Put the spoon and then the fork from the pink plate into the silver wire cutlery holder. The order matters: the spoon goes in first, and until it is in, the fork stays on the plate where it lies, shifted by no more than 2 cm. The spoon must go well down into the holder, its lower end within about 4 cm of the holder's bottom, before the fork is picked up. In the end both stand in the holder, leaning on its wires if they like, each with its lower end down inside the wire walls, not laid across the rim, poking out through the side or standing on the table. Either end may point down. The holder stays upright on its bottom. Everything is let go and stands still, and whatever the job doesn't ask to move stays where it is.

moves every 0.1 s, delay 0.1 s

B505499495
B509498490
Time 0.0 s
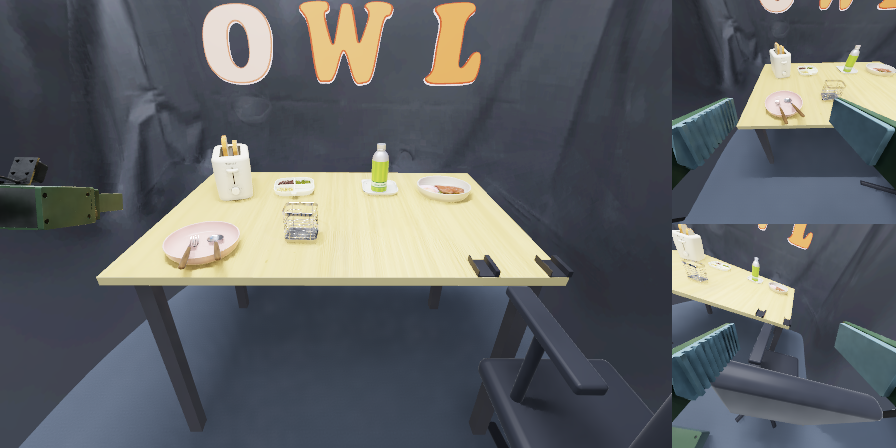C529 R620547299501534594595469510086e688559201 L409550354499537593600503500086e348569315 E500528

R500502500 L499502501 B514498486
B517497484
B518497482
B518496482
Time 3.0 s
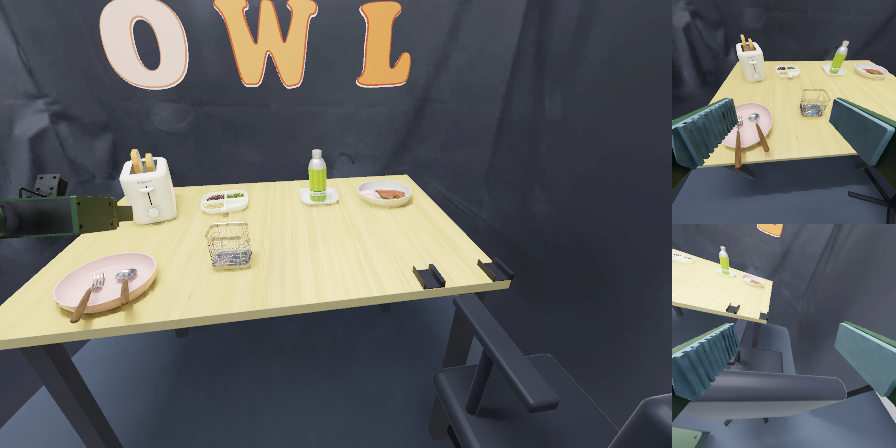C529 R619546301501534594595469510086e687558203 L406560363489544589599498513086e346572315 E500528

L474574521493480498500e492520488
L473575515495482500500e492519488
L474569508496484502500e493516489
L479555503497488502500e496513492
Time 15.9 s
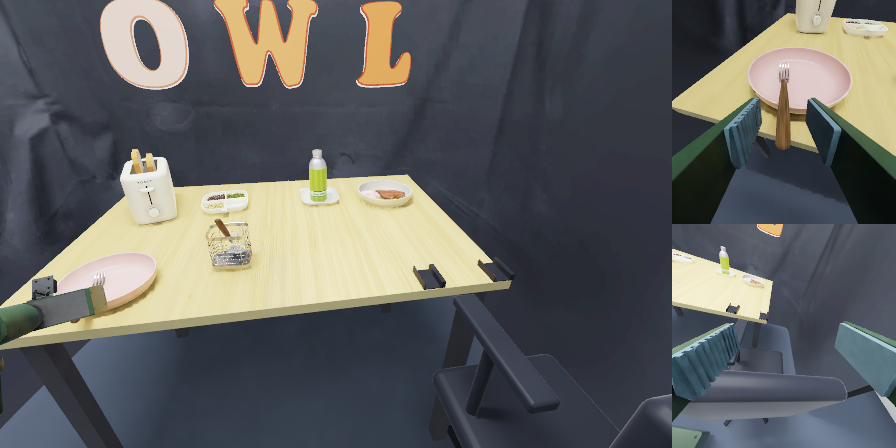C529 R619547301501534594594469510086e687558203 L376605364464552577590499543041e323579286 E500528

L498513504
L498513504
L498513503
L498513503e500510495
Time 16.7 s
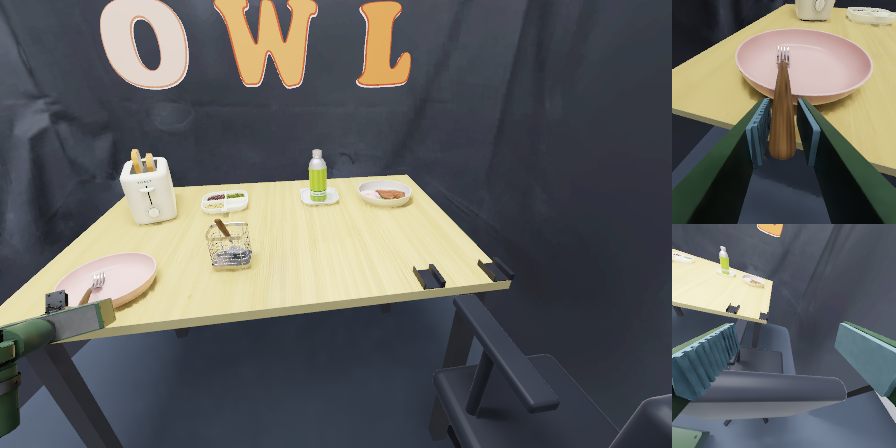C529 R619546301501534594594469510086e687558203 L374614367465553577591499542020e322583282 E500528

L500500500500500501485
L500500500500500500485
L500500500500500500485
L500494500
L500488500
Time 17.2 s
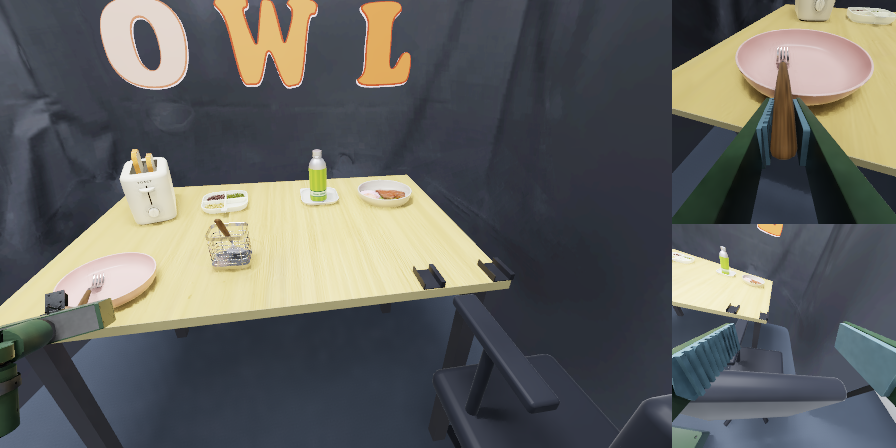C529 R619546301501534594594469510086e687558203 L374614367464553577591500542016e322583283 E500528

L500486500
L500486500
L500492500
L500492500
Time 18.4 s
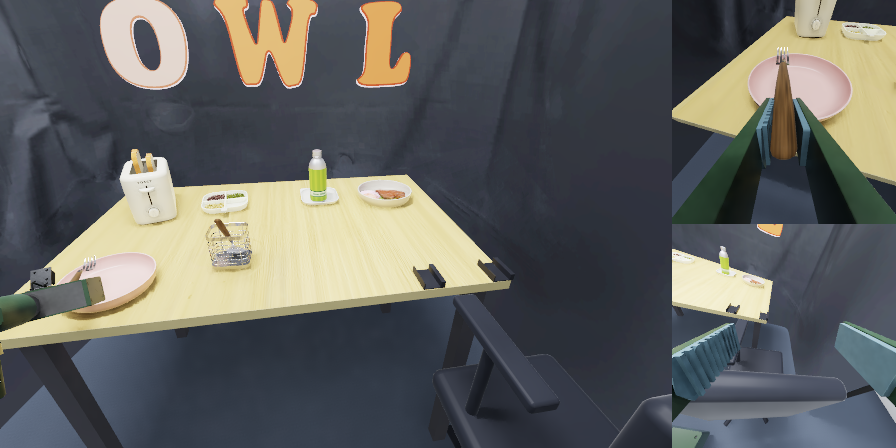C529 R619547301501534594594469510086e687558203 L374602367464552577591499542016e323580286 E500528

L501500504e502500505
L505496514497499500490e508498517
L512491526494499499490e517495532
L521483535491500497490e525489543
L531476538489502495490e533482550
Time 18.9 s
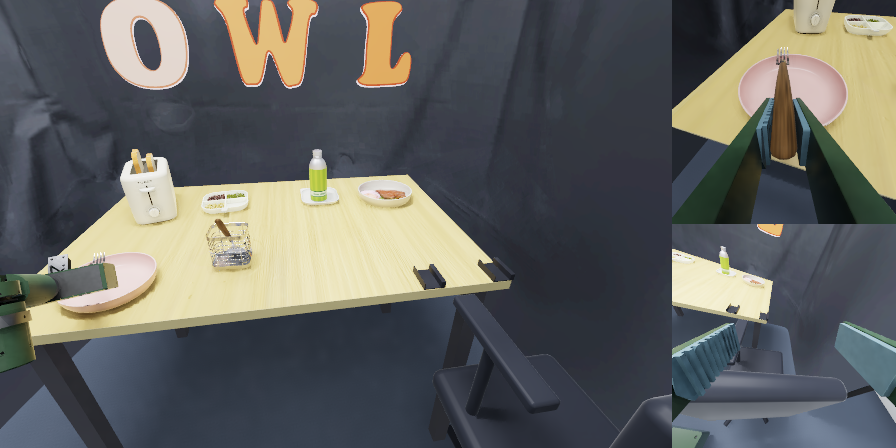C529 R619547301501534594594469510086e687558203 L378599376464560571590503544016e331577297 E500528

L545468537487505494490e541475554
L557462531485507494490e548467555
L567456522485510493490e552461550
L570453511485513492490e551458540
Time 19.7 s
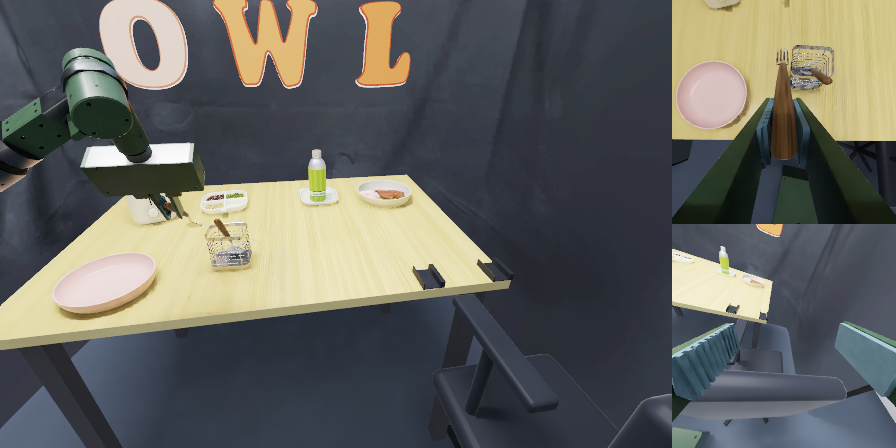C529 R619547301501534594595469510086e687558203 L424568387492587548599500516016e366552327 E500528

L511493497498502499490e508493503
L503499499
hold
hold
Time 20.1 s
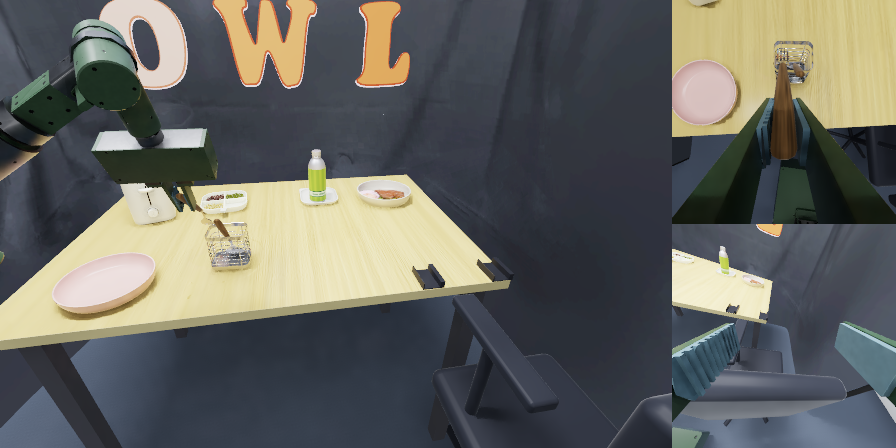C529 R619547301501534594594469510086e687558203 L430565385495589545599500512016e372547329 E500528

hold
L499500506497501500490
L498501512494501500490
L499502513494500499490
L499501513494499499490
L499501513494500499490e508487501
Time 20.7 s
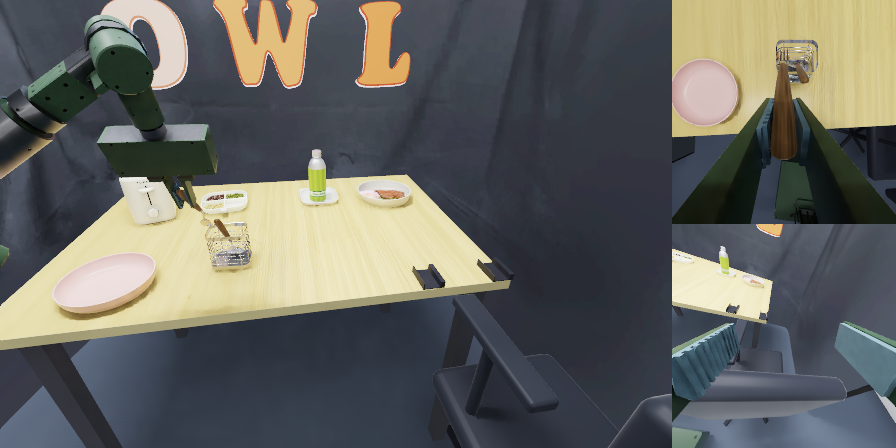C529 R619547301501534594594469510086e687558203 L428565390495592538599500512016e374546330 E500528

L499501509496500499490e503489499
L499501508495500499490
L498502511492500499490
L499503512490500499490
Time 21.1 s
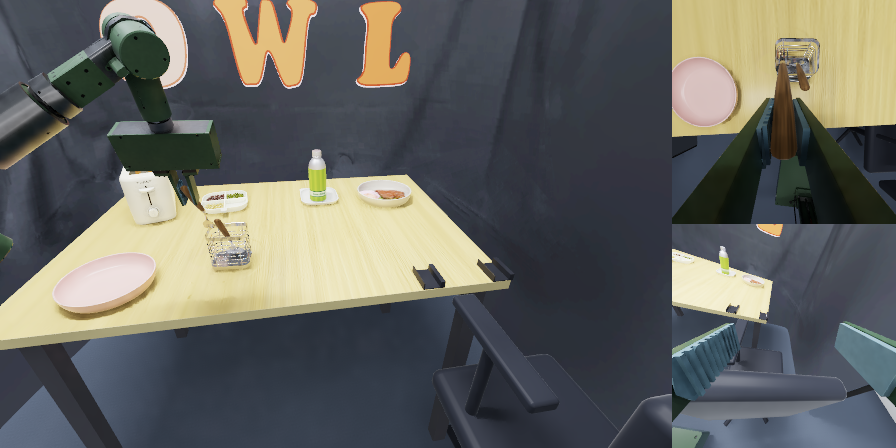C529 R619547301501534594594469510086e687558203 L428566395497596528599500511016e379541331 E500528

L499502512491500498490
L499504511492499498490
L499506511492499499490
L499507511492500499490
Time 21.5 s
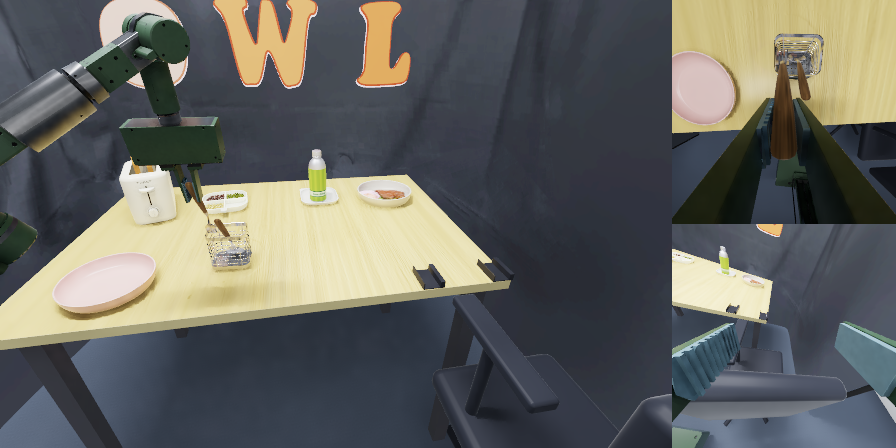C529 R619547301501534594594469510086e687558203 L428567400498599517599500511016e387538332 E500528

L500506510493500499490
L500508508494500499490
L500511507495500499490
L501511507495500499490
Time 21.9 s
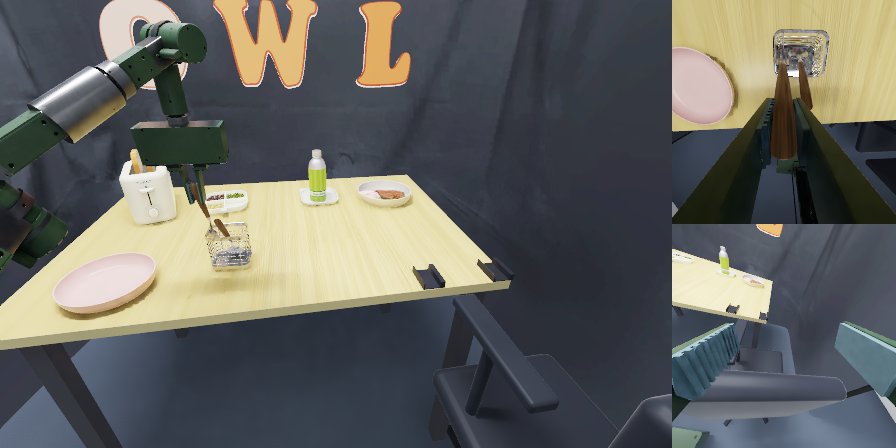C529 R619547301501534594594469510086e687558203 L427570404499600506599500511016e398536333 E500528

L500511507496499499490
L499512505497499500490
L501513504497500500490
L501513504
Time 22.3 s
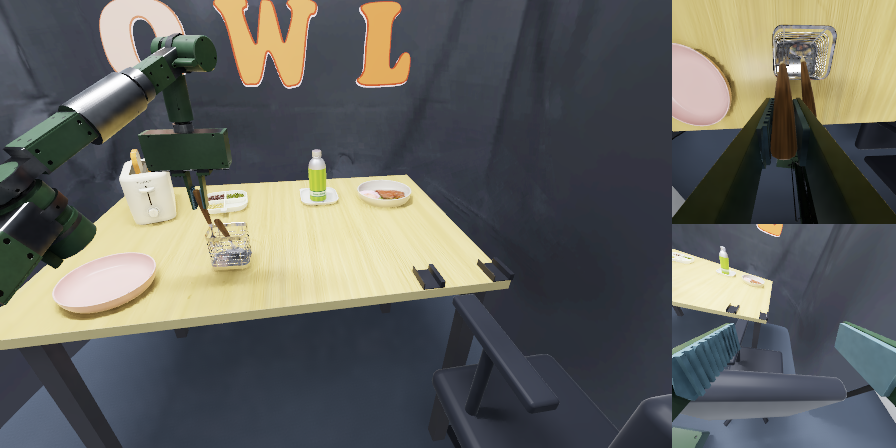C529 R619547301501534594594469510086e687558203 L427575406500600500599500512016e408536334 E500528

L501513504498500500490e524502500
L500510503e525500499
L501503501499499500521e507500500
L501500500500500500521
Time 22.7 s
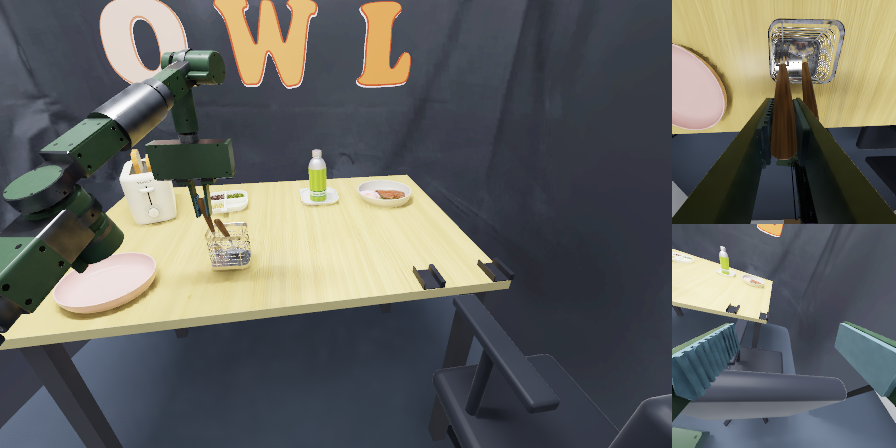C529 R619547301502534594594468510086e687557203 L427580408499600497599501511023e418537334 E500528

R499498500e498497495 L501499500500500499512
Re498500494 Le508501498
Le513500497
R500503500
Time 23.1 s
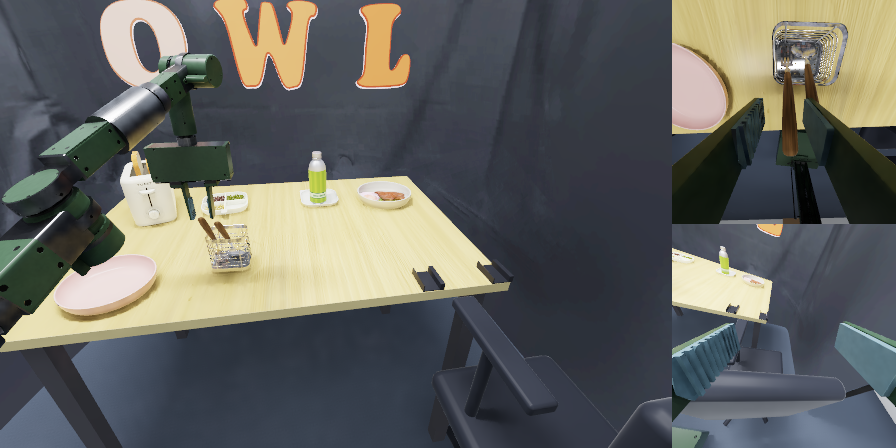C529 R619548301501534594594469510086e687558203 L427581408500600497599500512036e413539334 E500528

L500494500507500501519
L500488501514500502519
L498490499511502502505e443504495
L494490501511501501500e464498493
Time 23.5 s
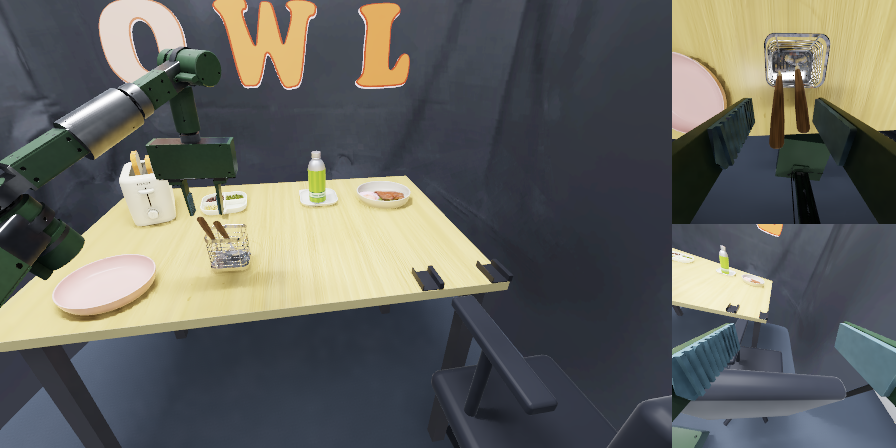C529 R619548302501534594594469510086e687559204 L427579407498600509599501512055e397541334 E500528

L498485504515500502500
L498490503509500501500
L499490503510500501500
L500485504515500502500
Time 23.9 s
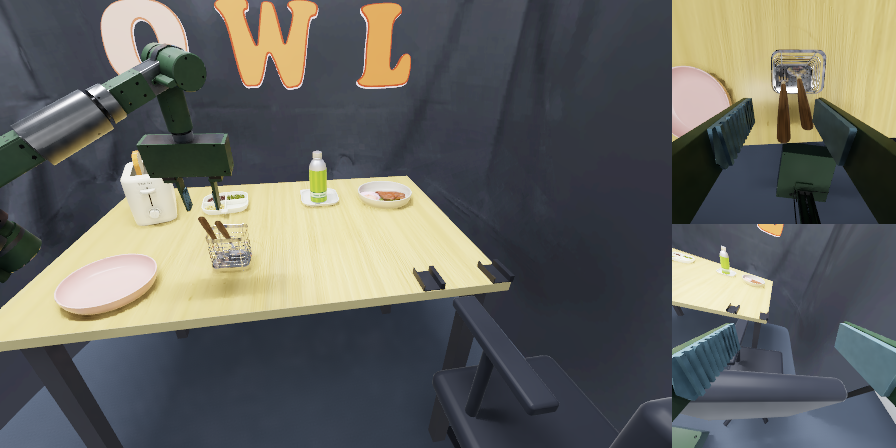C529 R619548301501534594594469510086e687559203 L428575408496596526599501511055e384542332 E500528

L499489503510501501500
L498489504510500501500
L499484505515500502500
L499488505510500501500
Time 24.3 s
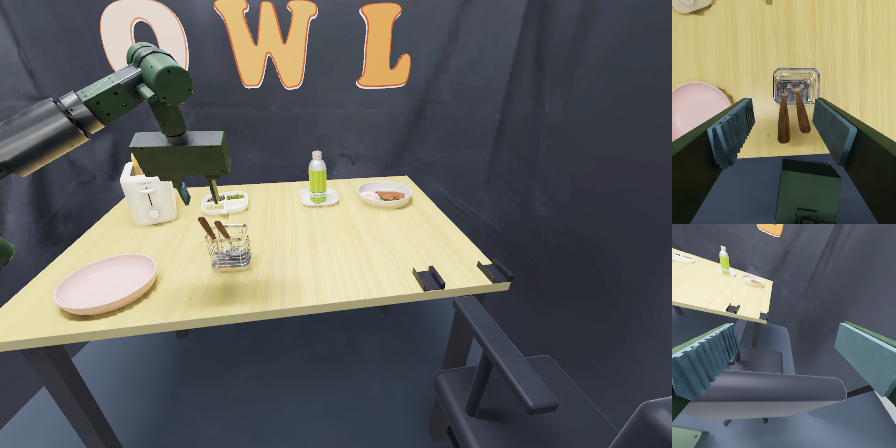C529 R619548301501534594594469510086e687559203 L428571408495591541599501511055e377543331 E500528

L499495504
L499496504
L499496504
L500496504
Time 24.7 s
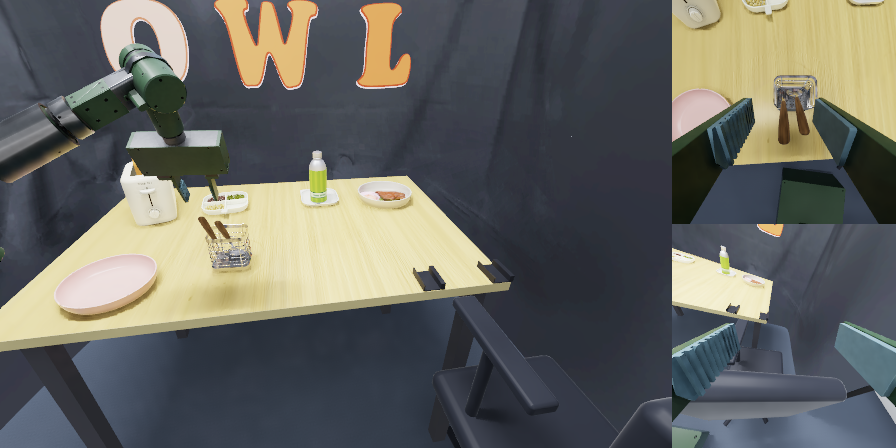C529 R619548301501534594594469510086e687559203 L427569408494589546599501511055e375544330 E500528

L500498502
hold
hold
hold
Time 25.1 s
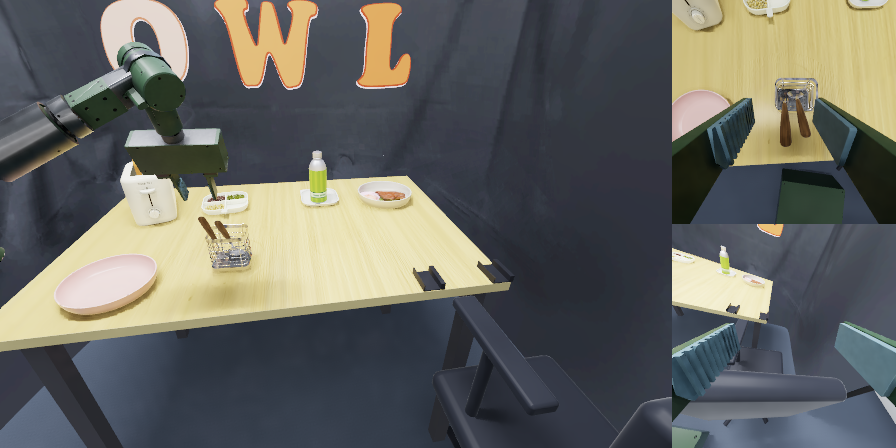C529 R619548301501534594594469510086e687559203 L427569409494589546599500511055e375544330 E500528

hold
hold
hold
hold
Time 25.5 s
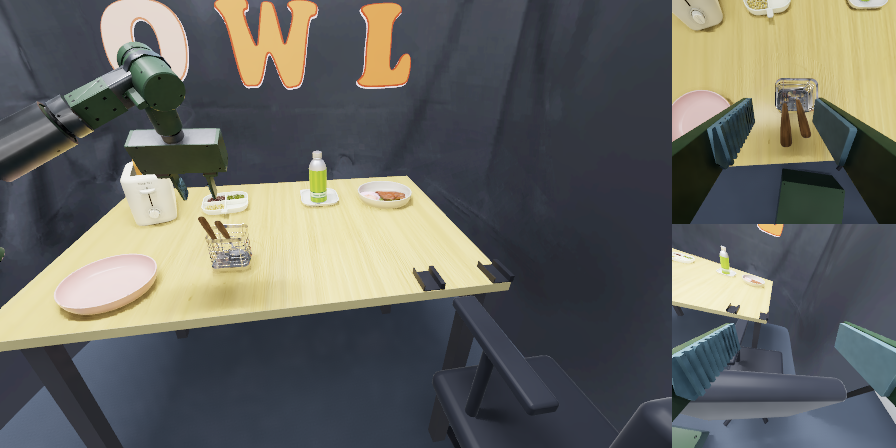C529 R619548301501534594594469510086e687559203 L427569409494589546599500511055e375544330 E500528

hold
hold
hold
hold
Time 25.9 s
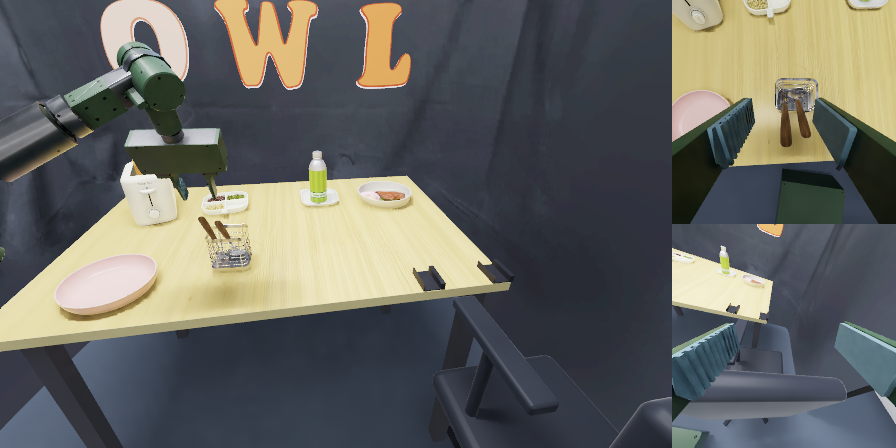C529 R619548301501534594594469510086e687559203 L427569409494589546599500511055e375544330 E500528

hold
hold
hold
hold
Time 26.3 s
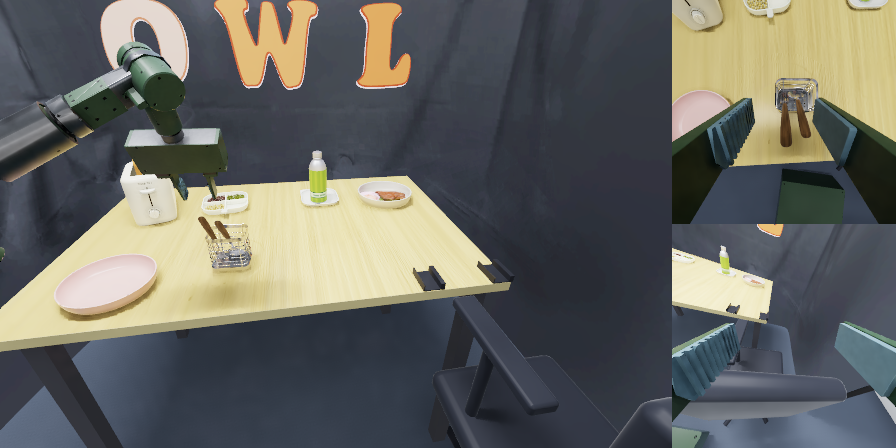C529 R619548301501534594594469510086e687559203 L427569409494589546599500511055e375544330 E500528

done
